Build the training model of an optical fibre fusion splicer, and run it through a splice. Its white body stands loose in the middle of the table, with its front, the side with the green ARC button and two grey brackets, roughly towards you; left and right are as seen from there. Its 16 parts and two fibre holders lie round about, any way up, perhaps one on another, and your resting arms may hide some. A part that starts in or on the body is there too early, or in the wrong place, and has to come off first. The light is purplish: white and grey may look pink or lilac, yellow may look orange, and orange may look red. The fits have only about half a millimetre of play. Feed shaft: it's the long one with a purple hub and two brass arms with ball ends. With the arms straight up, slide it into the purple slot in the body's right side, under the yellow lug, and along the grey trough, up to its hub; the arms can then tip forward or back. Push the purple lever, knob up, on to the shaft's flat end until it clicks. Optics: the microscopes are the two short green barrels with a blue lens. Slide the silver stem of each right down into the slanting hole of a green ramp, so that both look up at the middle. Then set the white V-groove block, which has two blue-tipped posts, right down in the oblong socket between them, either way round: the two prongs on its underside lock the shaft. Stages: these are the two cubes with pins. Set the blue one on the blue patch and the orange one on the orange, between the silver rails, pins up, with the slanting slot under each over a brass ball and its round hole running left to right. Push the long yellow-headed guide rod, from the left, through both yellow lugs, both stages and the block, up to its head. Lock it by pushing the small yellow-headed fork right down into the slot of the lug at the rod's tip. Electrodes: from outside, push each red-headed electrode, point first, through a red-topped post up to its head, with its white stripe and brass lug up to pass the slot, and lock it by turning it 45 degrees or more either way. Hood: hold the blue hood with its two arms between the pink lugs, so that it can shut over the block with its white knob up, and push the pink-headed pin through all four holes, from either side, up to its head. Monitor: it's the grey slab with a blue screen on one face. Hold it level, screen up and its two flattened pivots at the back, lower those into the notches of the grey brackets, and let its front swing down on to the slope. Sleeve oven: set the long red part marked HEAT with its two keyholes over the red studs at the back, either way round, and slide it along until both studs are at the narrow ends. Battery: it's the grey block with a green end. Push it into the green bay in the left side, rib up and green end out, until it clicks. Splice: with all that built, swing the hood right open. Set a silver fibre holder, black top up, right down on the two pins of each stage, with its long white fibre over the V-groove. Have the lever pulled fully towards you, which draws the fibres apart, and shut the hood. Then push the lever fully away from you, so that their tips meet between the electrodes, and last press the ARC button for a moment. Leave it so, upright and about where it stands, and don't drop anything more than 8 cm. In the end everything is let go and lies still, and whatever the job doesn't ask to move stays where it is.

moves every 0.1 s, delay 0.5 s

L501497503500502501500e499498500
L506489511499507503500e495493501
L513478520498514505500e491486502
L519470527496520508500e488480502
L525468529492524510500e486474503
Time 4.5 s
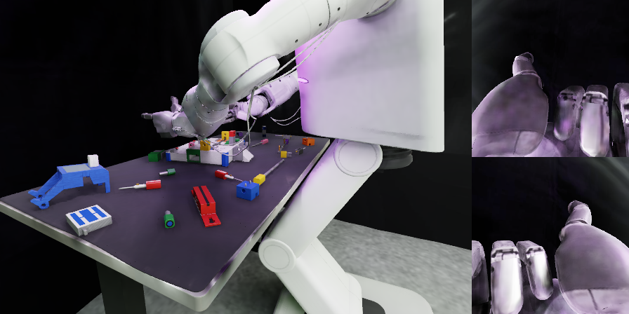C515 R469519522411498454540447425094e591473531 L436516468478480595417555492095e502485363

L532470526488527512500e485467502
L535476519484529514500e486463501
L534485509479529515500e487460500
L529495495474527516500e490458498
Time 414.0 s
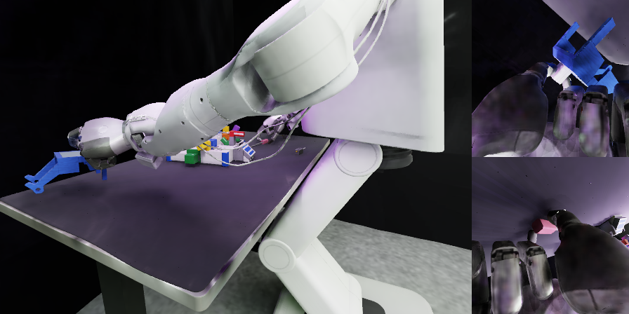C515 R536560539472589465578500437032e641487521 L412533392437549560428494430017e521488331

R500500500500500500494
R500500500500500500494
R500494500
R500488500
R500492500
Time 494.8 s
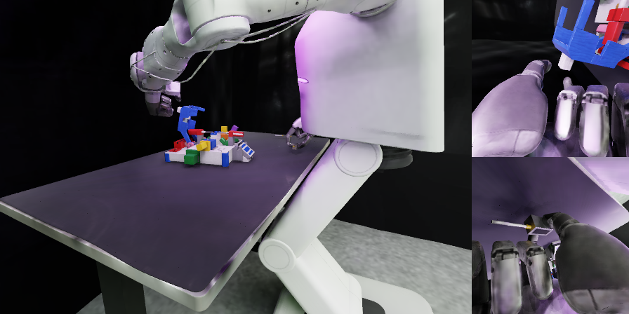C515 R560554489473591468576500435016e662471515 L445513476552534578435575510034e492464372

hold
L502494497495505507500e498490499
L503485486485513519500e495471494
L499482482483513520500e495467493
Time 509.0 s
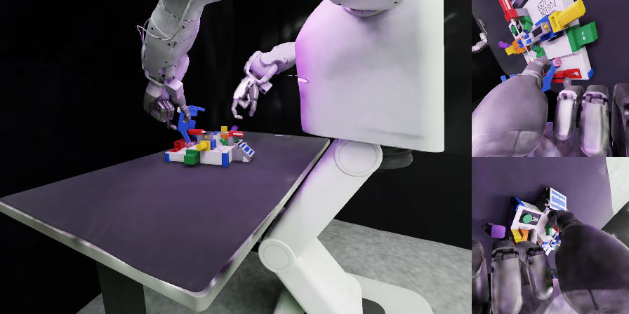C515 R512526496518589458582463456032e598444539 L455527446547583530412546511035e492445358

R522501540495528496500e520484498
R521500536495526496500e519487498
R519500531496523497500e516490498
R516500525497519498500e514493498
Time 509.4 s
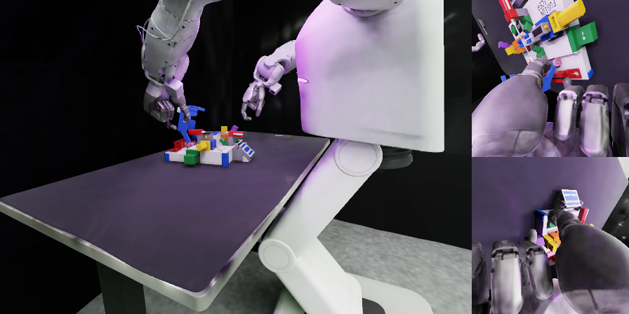C515 R521528513508583444556450434032e605434539 L455527446547583530412546511035e492445358

R512500518498514499500e510495499
R507500511498508500500e506497499
R502500504e502499500
hold
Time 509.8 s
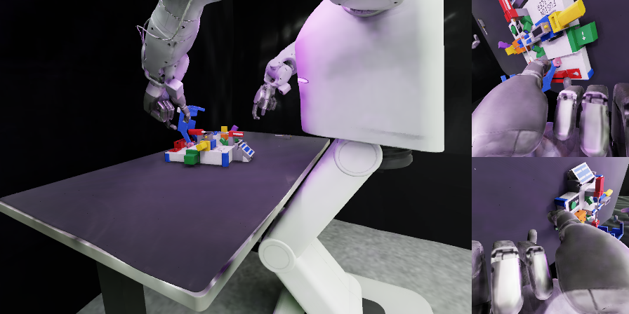C515 R530528528490578439524442422032e613429539 L455527446547583530412546511035e492445358

hold
hold
hold
R502505499500501499500e496498499
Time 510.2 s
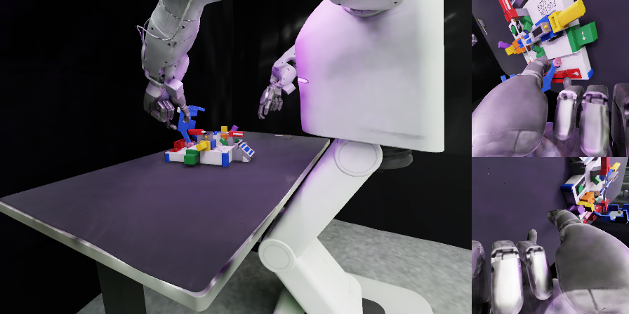C515 R534528534482577438513440421032e615427538 L455527446547583530412546511035e492445358

R508518498500505497500e485493498
R517532501502510495500e471489496
R528540511506514494500e460486492
R540540528513516492500e453486488
R548531546521515491500e450488484
R551516559526512491500e451491481
R547499562527508492500e458494480
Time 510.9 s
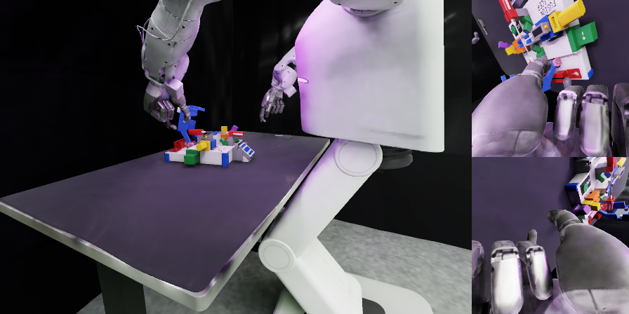C515 R537536534480578441503440420032e608424537 L455527446547583530412546511035e492445358

R537488554524504493500e467496482
R520488533516501496500e480498489
R507495512506500499500e492500495
hold
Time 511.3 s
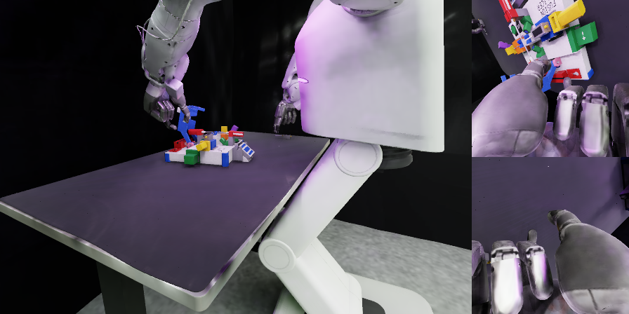C515 R557549553479593470478466409032e591419531 L455527446547583530412546511035e492445358

hold
hold
hold
R503507505503501497500e490508498
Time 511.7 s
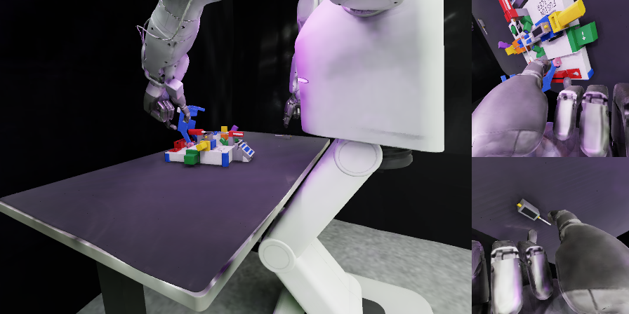C515 R567545568483598494473490404032e580418526 L455527446547583530412546511035e492445358

R506520512507502493500e474526495
R506524510507502493500e474529494
R503513503503501496500e487516497
R501503500
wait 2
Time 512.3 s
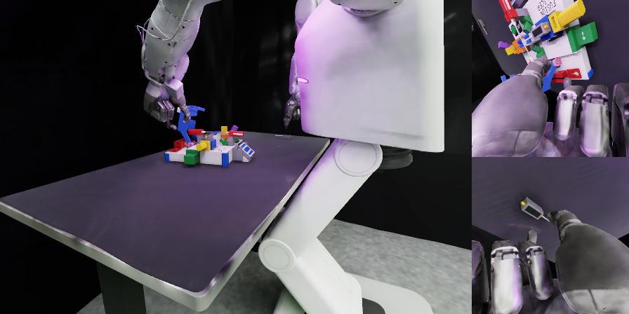C515 R568549571488599499471496405032e577421525 L455527446547583530412546511035e492445358

hold
R499503500
R498505500
R499506500
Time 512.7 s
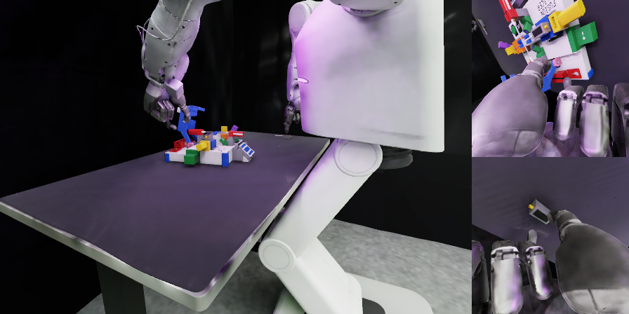C515 R569552572491600502470499405032e572427524 L455527446547583530412546511035e492445358

R499506500
R499505499
R499504499
R499503500
R500503500
R500504500
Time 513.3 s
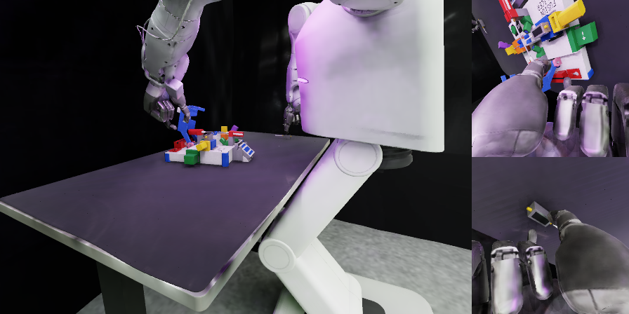C515 R568554572491600502470499405032e571429524 L455527446547583530412546511035e492445358

R500504500
R500503500
R500503501e495504497
R500503501e494505497
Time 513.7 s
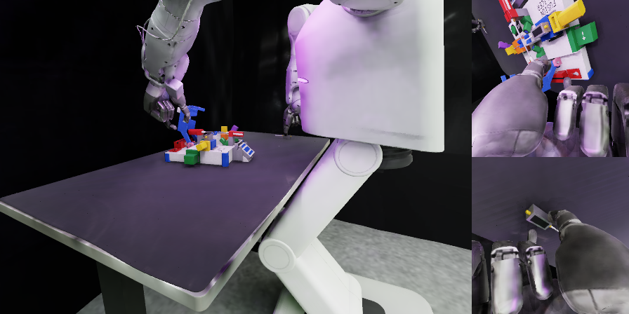C515 R568556572491600502470499405032e571431525 L455527446547583530412546511035e492445358

R500503500
R500503500
R500502499
R500502499
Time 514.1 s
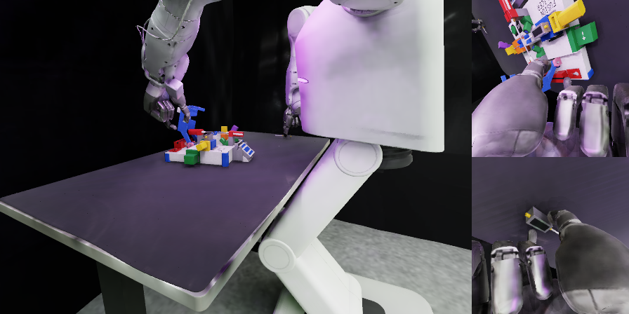C515 R568557572491600502469499405032e570432524 L455527446547583530412546511035e492445358

R500503500
R500503501
R500503500
hold
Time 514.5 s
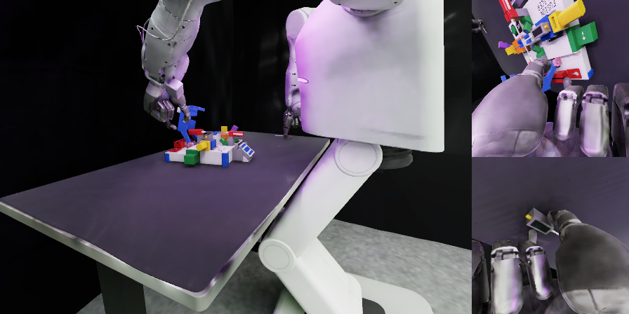C515 R568559572492600502470499405032e569434524 L455527446547583530412546511035e492445358

hold
hold
hold
R500500500500500501474
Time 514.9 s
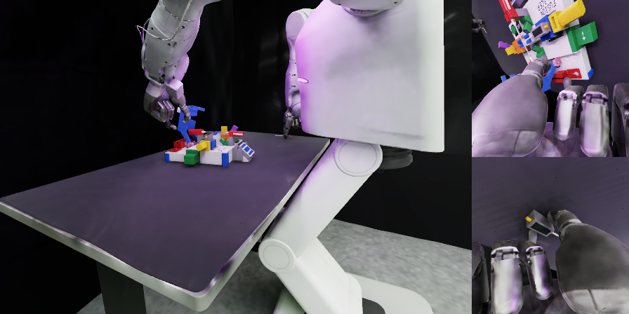C515 R568560572492600502470499405032e569434524 L455527446547583530412546511035e492445358

R500500500500500501474
R500500500500500500491
R500500500500500500493
R500500500500500500493
R500500500500500500493
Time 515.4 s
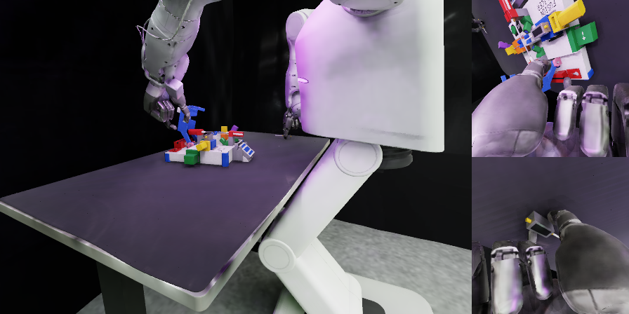C515 R568560572491600502470499405017e569435524 L455527446547583530412546511035e492445358

R500494500
R500488500
R499491501
R499491501
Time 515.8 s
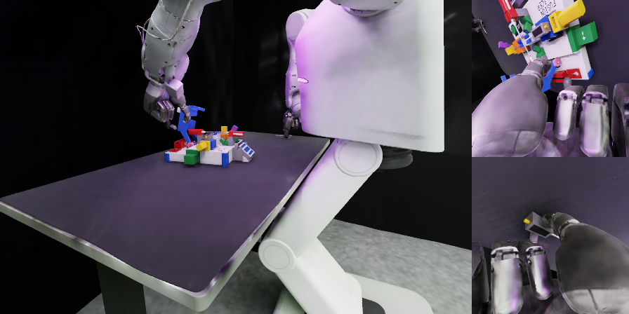C515 R568560572491600502470499405016e570434524 L455527446547583530412546511035e492445358

R500488500
R499486500
R499487500
R499493500
R500498500
